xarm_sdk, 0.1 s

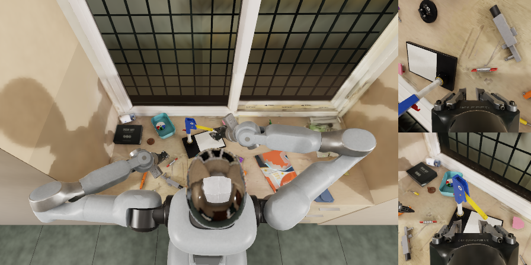R 420 -21 338, 49 41 -77, 64 -77 0, 33. L 364 228 160, 46 -23 -86, -42 79 -44, 20. Camera -151 26 1309, 50 2 -86, 0 -100 -2
right.set_servo_cartesian([420.1, -21.1, 338.1, -179.7, -39.9, 39.7])
right.set_gripper_position(279)
left.set_servo_cartesian([364.4, 228.0, 159.6, -153.0, 15.6, -144.0])
left.set_gripper_position(166)

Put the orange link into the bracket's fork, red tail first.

right.set_servo_cartesian([420.3, -21.3, 338.2, -179.7, -39.9, 39.7])
right.set_gripper_position(281)
left.set_servo_cartesian([356.7, 238.0, 151.7, -159.0, 19.3, -152.8])
left.set_gripper_position(163)
